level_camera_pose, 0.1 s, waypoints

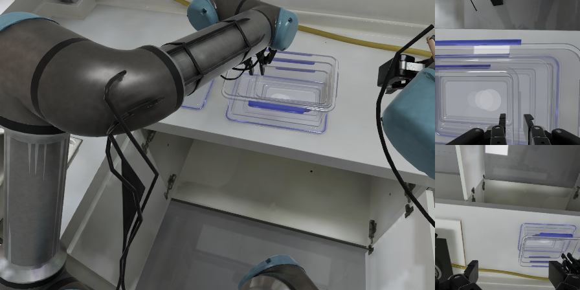R 270 395 348, 9 87 49, -98 0 19, 87. L 60 693 715, 16 99 -4, -96 16 22, 26. Camera 813, -6 83 56, 100 7 0
R568599337509587549402500519087 L515673429516599496404516522026

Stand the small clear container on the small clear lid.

R568599337509587549402500519088 L516677429515599497404515522026
